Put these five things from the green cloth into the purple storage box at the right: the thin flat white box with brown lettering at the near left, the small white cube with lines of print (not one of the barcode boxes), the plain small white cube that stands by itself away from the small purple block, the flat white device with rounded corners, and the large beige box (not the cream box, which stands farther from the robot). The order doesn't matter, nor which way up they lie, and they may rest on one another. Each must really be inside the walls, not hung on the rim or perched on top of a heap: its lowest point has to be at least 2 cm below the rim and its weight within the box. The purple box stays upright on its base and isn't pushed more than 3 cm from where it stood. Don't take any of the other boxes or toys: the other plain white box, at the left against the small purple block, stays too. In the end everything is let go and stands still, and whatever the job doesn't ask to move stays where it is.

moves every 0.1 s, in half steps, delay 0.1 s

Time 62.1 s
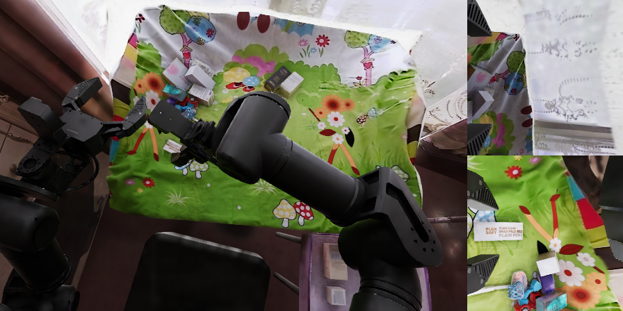C573 R466666306455586524547500588061e557605244 L443628332537526589592502461108e399657212

R484564504
R486558503
R487550500
R489540501
R491536500
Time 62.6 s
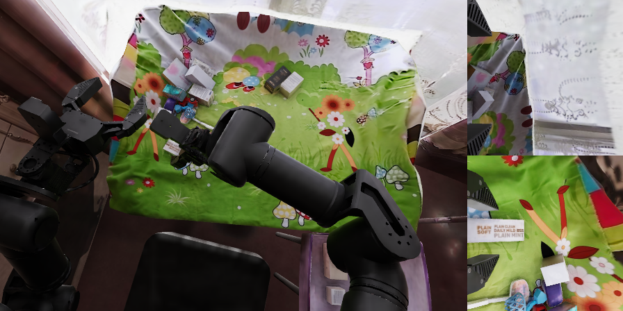C573 R463679308455586524547500588061e554610244 L443628332537526589592502461108e399657212

R494528501
R493524499
R495512498
R496506497
hold
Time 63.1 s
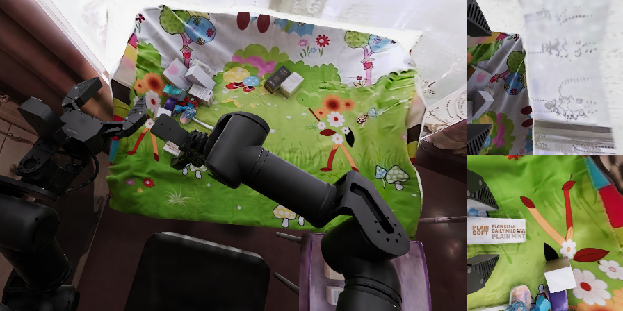C573 R462684309455586524547500588061e552612244 L443628332537526589592502461108e399657212

hold
R499500498500498500460
R499502498500498500460
R500500500500500500462
R500500500500500500480
